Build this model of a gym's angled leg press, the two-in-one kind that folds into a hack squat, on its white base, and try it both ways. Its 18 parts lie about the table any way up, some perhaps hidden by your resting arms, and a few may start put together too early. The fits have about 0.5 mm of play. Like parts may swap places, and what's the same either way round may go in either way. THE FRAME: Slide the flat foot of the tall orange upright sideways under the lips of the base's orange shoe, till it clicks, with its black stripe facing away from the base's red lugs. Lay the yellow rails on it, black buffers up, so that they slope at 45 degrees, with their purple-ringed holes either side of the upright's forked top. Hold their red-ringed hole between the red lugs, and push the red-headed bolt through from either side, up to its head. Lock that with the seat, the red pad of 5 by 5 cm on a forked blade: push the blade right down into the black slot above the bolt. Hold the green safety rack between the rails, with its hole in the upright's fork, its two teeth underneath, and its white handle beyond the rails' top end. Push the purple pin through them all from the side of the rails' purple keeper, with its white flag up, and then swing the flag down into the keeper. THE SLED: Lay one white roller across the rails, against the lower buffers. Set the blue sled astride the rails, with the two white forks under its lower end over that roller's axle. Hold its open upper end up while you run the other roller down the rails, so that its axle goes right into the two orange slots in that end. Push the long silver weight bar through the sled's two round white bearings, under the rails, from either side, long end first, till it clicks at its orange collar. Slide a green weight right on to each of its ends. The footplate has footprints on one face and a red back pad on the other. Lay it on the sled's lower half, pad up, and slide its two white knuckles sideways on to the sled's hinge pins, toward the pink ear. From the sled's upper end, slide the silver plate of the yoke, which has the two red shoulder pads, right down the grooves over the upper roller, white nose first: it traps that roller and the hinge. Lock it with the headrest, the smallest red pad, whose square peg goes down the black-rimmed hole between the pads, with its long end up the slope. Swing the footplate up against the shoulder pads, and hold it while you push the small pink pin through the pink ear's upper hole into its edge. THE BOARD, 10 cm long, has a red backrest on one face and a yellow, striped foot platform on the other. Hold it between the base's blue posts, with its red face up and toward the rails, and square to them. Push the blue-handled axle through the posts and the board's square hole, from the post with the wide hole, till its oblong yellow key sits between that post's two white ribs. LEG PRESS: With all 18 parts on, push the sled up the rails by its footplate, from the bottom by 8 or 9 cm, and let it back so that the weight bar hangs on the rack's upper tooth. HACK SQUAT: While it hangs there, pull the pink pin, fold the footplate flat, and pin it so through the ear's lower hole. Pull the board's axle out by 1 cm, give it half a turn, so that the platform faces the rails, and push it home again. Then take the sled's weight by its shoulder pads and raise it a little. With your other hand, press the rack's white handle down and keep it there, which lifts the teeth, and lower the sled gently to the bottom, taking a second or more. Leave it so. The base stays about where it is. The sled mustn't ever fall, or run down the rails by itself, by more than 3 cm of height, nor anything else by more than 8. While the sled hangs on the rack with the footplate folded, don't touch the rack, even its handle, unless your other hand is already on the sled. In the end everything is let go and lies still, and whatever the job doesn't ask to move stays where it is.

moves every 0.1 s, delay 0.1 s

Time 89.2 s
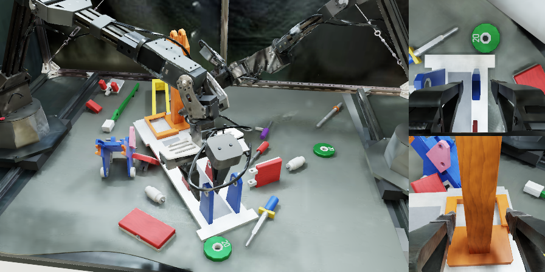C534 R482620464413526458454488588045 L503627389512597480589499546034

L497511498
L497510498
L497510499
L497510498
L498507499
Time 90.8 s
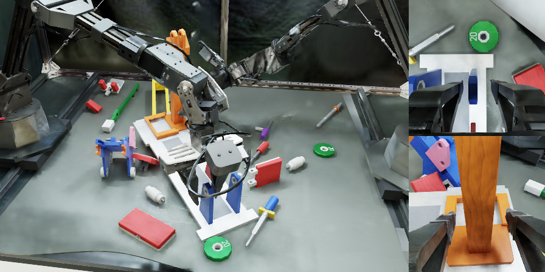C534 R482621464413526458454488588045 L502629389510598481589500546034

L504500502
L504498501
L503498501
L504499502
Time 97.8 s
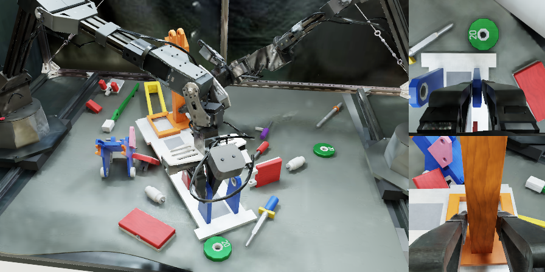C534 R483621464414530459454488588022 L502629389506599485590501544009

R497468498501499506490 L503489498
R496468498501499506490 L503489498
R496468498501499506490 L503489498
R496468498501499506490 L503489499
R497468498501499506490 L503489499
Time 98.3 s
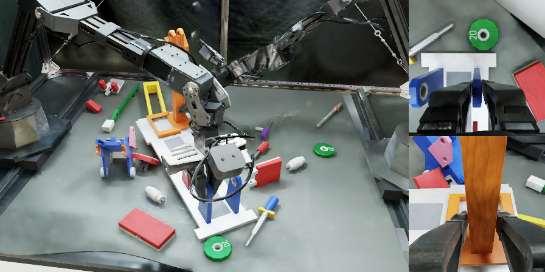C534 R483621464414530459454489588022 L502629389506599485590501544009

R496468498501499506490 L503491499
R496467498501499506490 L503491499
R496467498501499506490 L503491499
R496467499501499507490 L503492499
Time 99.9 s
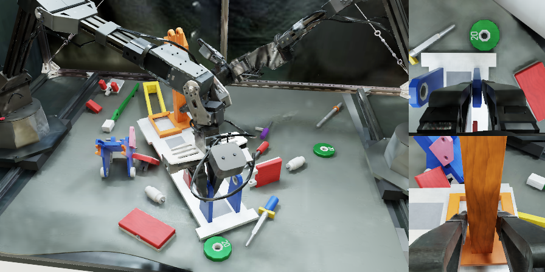C534 R484620464415532459453490588022 L503628389507599485590500544009

R494458498501500508490 L501494499
R494459498501499508490 L501493499
R494458498501499508490 L501494499
R494459498501499508490 L501494499
R494459498501499508490 L501494499
R494459498501499508490 L501494499
R494459498501499508490 L501494499
R494458498501499509490 L500495499
R494463498501499508490 L500497499
R495470500501500506490
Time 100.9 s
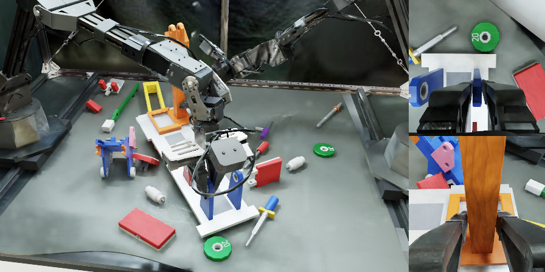C534 R483617464414530458453488587022 L503626389508598484589500545009

R495478500500501505490 L499504500
R495479500500501505490 L499505500
R495480500500501504490 L499504500
R496480501500501504490 L499504500
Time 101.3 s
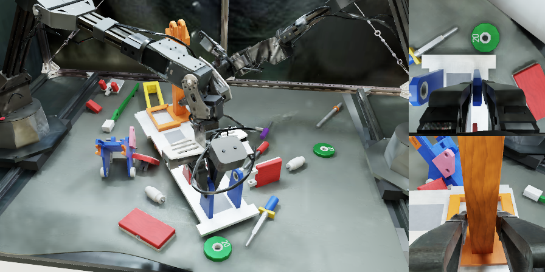C534 R483615463414530458453487587022 L503625389508598484589500545009

R496481501500501504490 L500504500
R496482500500501504490 L500504500
R496482500500501504490 L499504500
R498485505499502504490 L498505503500502501491
R501488509499504504490 L497507507500503501491
R502490511499504504490 L497507508501504501491
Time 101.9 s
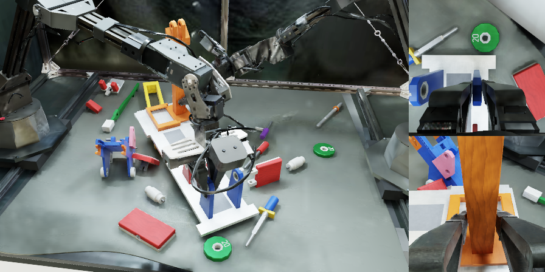C534 R483615463414529458453486587022 L503626389508598483589500545009

R504489515499505503490 L496505511501505500491
R506489518498507503490 L495503514501505500491
R504488514498506503490 L497502511501504500491
R505487515499506503490 L497501511501505500491
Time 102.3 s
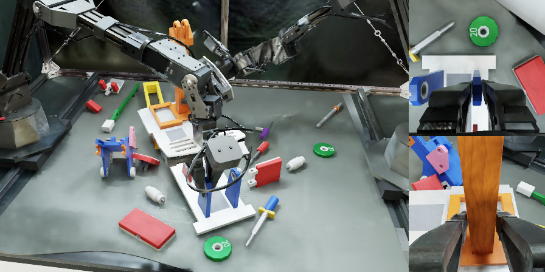C534 R485615467412529461456486589022 L502627391507598483591501542009

R506487516499506502490 L495501512500506500491
R508487517499507502490 L494501513500507500491
R508487519499507503490 L494502515501506500491
R508487519499507503490 L495503515501506500491
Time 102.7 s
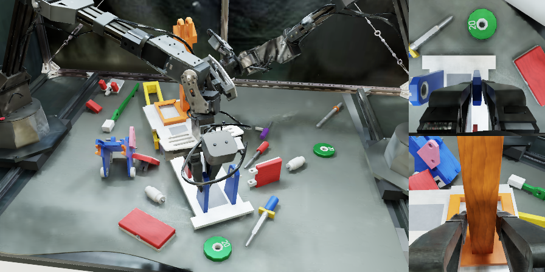C534 R488615471411529466461486591022 L501626394506598482593501537009

R509487519499507503490 L495503516501507500491
R508488517499507503490 L495503514500506500491
R508488516499507503490 L495503513500506500491
R508488516499507503490 L495503513500507500491
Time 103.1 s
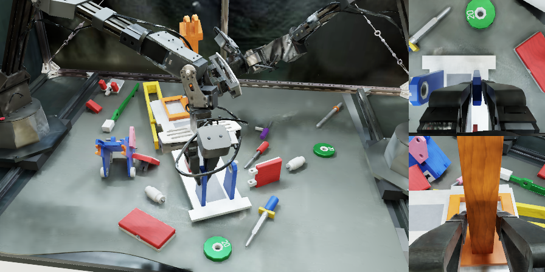C534 R491616476409529471466486593022 L500626399505598481595501532009

R507488515499507503490 L495503511501506500491
R508488515499507503490 L495503512501506500491
R509488516499507503490 L495504513500507500491
R508489515499506502490 L495504512500507500491
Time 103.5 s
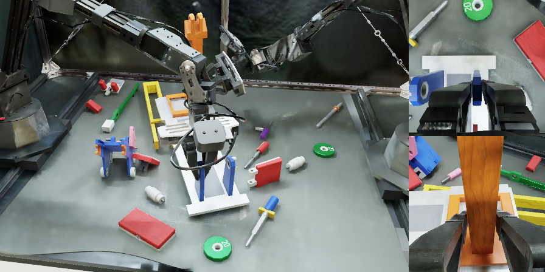C534 R494616479407528477472487595022 L499626402505598481596501527009

R508490515499506502490 L495505514500506501491
R509491515499506503490 L495505513500507501491
R509492515498506503490 L495504512500506500491
R509492514498506503490 L494504512500507500491
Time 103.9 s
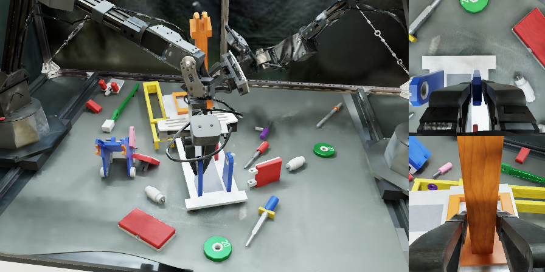C534 R498617484406529482477488597022 L498626406504598479598501521009

R510492514498507503490 L495504513499507500491
R509492513499506503490 L495505512499507500491
R509493514499506502490 L495505512500507501491
R510493514498506502490 L495505513500507501491
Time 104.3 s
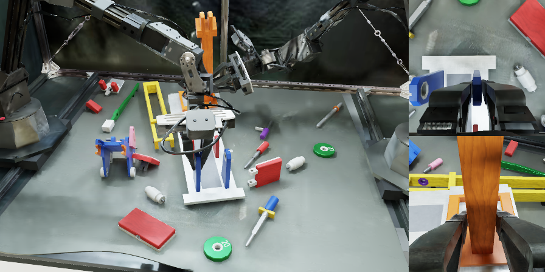C534 R501618487405528487483490598022 L497626410503597478599501516009

R509493513498506502490 L495505511499506501491
R510493513499506503490 L495505512499507500491
R511493513499506503490 L494505512499507501491
R510493511499506503490 L495506510500507501491
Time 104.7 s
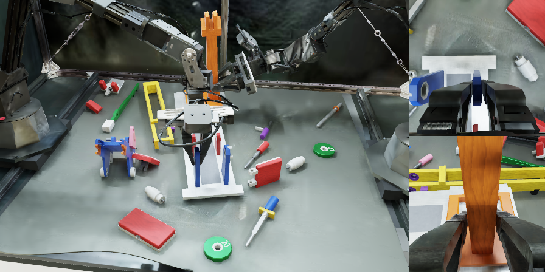C534 R505619491405529492489491599022 L497626414502597476599501510009

R510492511499506503490 L495505511500507501491
R512493511499506502490 L494505511499508501491
R510494510498505502490 L495505510499507501491
R510493511499505502490 L495506511499507501491
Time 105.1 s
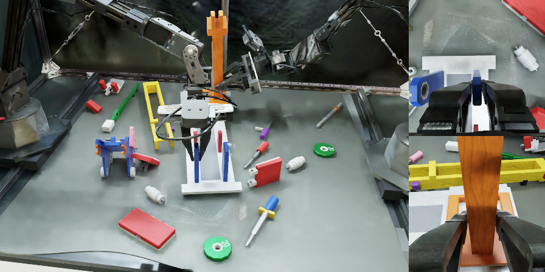C534 R509620494404529497495492600022 L497626417501597475600500504009

R511494511499506503490 L494506511499507501491
R510494509499505503490 L494506510499507501491
R510495509499505503490 L494506510499506502491
R509495507498504502490 L494506509499506502491
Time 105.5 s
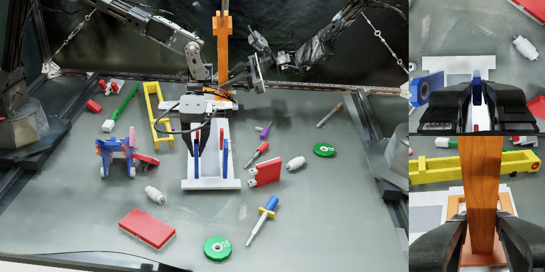C534 R512621497404529502501493600022 L497626421500596473600500499009

R508495506499504502490 L494506507499506502491
R508494506499504503490 L495506507499505502491
R507495505499503503490 L494507506499505502491
R507495505499503503490 L495507506499505502491
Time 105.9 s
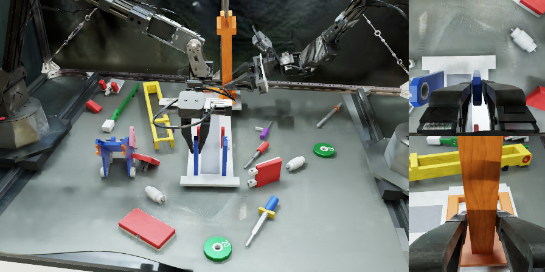C534 R515622499404529506505495600022 L496626424498596472600500495009

R506495504499502503490 L495507506499505502491
R505495504499502503490 L494507505499505502491
R505495503499502502490 L495507504499505501491
R505496502498502502490 L495507503499504502491
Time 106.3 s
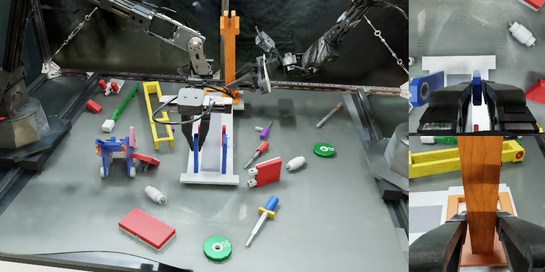C534 R517622501405529509508495600022 L497626426498596471600500492009

R505496502498502503490 L494507503499505502491
R505495503499502503490 L494507503499505502491
R504495503499502503490 L495507503499504502491
R504495502499501503490 L495507503500504502491
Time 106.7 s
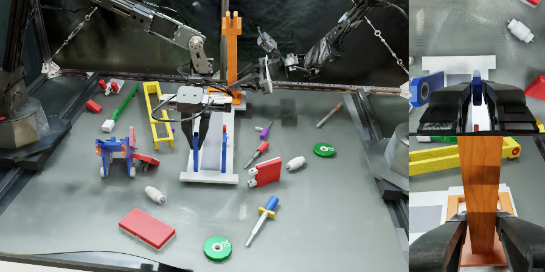C534 R519623502405529511510496599022 L496626427497596471599500490009

R504495501499502503490 L495507503499504502491
R504495501499502502490 L495507502499504502491
R505496502 L496507503499504502491
R505495502499502503490 L495507504500504502491
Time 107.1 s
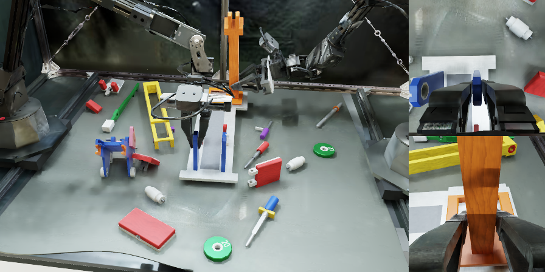C534 R520623502405529513512497599022 L496626428496595470599500488009

R505495502499502502490 L496507504499504502491
R503495501 L496507502499504502491
R501494500 L497507501500503502491
R501494500 L497507500500502502491
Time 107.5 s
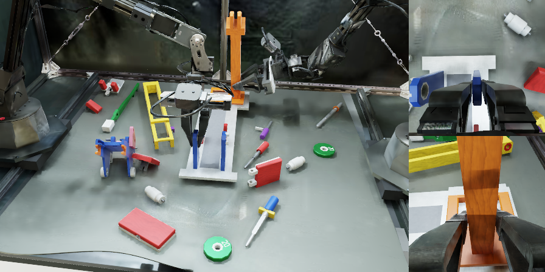C534 R521624503405529514514497599022 L496626429496595470599500486009

R501494500 L496508499500502502491
R501494500 L496508499500502502491
R500494499 L496507499500502502491
R501494500 L496507499500502502491
R500495499 L496507499500502502491
R500495499 L496507499500503502491
R500497499 L496507499499503502491
R500499500 L496507499499502502491
R500501500 L497508499
R500503499 L496508498499502502491
R500505499 L495508498499502502491
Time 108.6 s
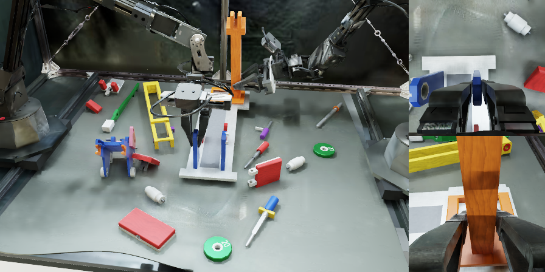C534 R522623503405528515514497599022 L496626430496595470599500486009

R500508499 L495508498499503502491
R500510499 L495509498499503503491
R501512498497500502490 L494509498499503502491
R501512498496500501490 L494509497499503502491
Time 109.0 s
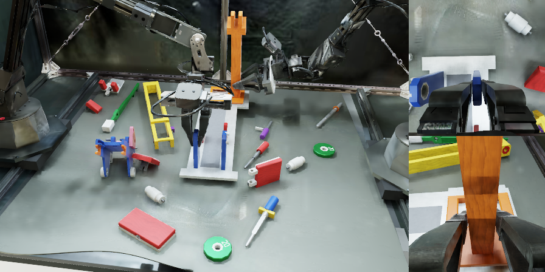C534 R521623503405527515514496599022 L496626430496595470599500487009

R500512498496500501490 L494510498499503502491
R501514497496500500490 L494510498499503502491
R501513497496500500490 L493510498499504503491
R500513498496500501490 L493510498498504503491
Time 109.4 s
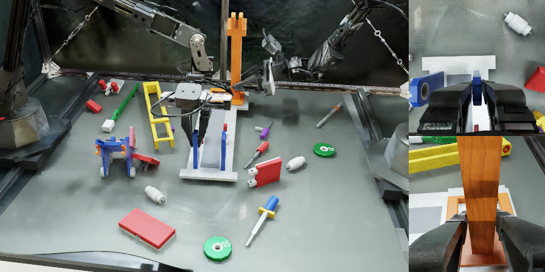C534 R521624503405526515515497599022 L496626430496595469599499486009

R501513498496500501490 L493511498498504503491
R501513498497500500490 L493511498499503502491
R501512498 L493512498499503503491
R500510498 L493511498499503503491
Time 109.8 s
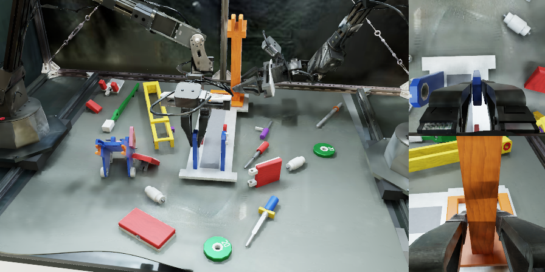C534 R521626503405526515515498599022 L496626430496595468599499486009

R501510498 L493511498499503503491
R501510498 L494510498500503503491
R501509498 L494510497500503503491
R501510498497500500490 L493511498500503503491
R500507498 L494511498500503503491
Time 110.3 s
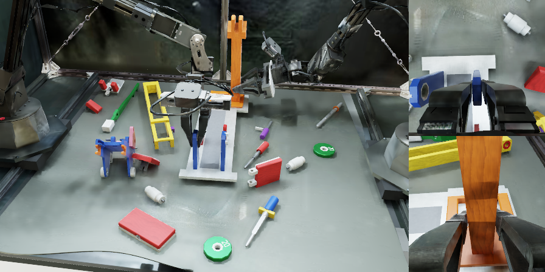C534 R521626503405526515515499599022 L496626430496595468599499486009

R500507498 L494510498500503503491
R501507498 L494511498500503503491
R501506498 L494511498500503503491
R501508498 L494511498500503503491
R501510498 L494511498500503503491
R501512498 L494512498500503503491
R501513498 L494512498500503503491
R501512498 L495511498499502502491
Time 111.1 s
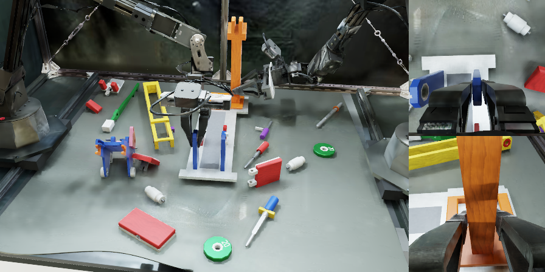C534 R521628503405526515516500599022 L496626430496595468599499486009

R501511498 L495512498500502502491
R500510499 L494513498500502503491
R500509498 L494513498500502503491
R500508499 L494513498500502503491
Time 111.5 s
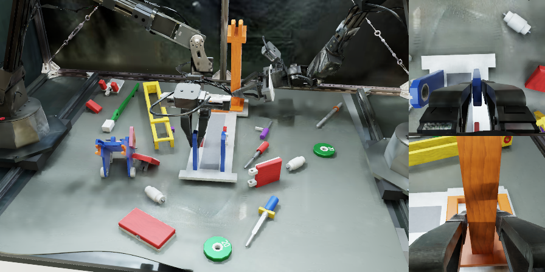C534 R522629503405526515516500599022 L496627430496595468599499485009

R500507499 L494513498500502503491
R500506499 L494513498500502503491
R500507499 L494513498500502503491
R500507499 L494512498499502503491
R500507499 L494512498499502503491
R501507499 L494512498499502503491
R500506499 L494512497499502503491
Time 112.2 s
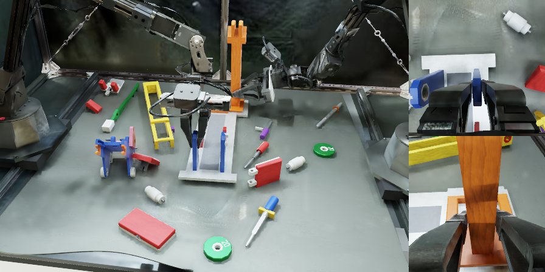C534 R522630503405526515516500599022 L496627430496595468599499485009

R500507498 L494512497499502503491
R500506499 L494512497499502503491
R500507498 L494514496499502503491
R500508498 L494515496499502503491
R500508498 L495516496499502503491
R500509497 L494516496499502503491
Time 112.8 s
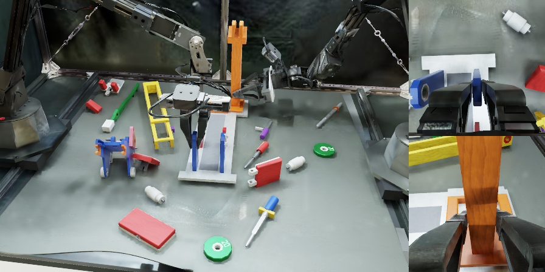C534 R522630503404525515516500599022 L496628430496595468599499485009

R499510496 L494518495500502504491
R499511496 L495517496500501503491
R499512495 L494518495499501503491
R499512495 L494517495499501504491
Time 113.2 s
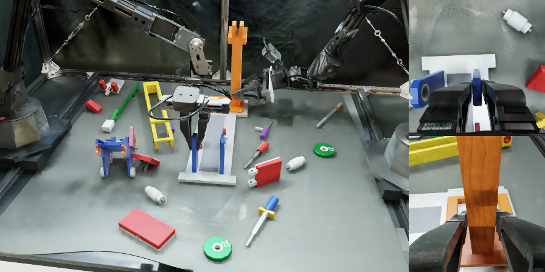C534 R521630503404525516516500599022 L496629430496595468599498484009

R499511496 L494515496499501504491
R499511495 L494514496499501504491
R499511495 L494513496499501503491
R499511495 L494513496499501503491
R499510495 L495513496499502503491
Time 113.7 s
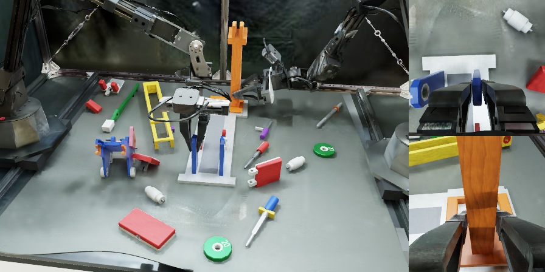C534 R521630503404524516516500599022 L495630430496595468599499485010

R500510496 L495512496499501503491
R500510496 L495512496499501503491
R500510496 L495512496499501503491
R500511496 L495514496499501503491
R500512496 L495516496499501503491
R500513496 L495517496499502503491
R500513496 L495517496499502503491
